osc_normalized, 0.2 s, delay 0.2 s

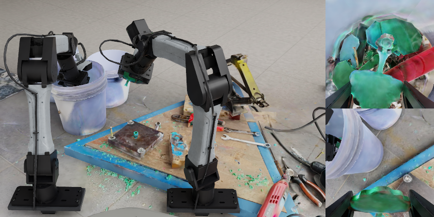R 343 8 225, 50 41 -76, 9 -90 -43, 60. L 454 222 100, 29 -8 -95, -33 -94 -3, 55. Camera -747 -125 835, 83 1 -56, 2 -100 0

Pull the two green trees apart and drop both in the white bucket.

[0.023, 0.042, 0.024, -0.017, -0.035, 0.066, -0.13, -0.018, 0.001, 0.054, -0.010, -0.001, 0.000, -0.51]
